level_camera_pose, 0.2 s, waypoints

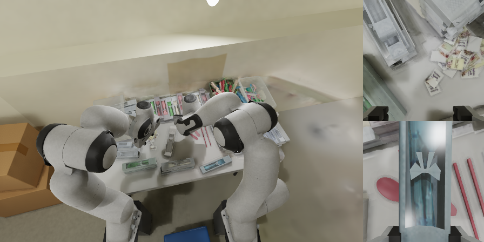R 40 1059 651, 3 100 0, 99 -3 -10, 37. L -209 1013 546, -7 99 -11, 49 13 86, 62. Camera 1148, -1 84 55, 100 2 0
R510765413503600500599497490037 L448753387493599489549513586062

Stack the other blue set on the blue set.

R521763393500600500593500464000 L451758404486598488575518563062
